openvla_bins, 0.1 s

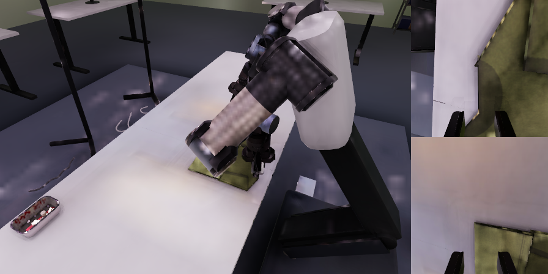R 139 -154 1178, -31 65 69, 84 53 -12, 30. L 212 112 1038, 14 70 70, -97 -3 23, 26. Camera 755, 0 -79 -61

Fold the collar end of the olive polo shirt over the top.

128 128 128 128 128 128 177 127 129 129 128 129 129 143
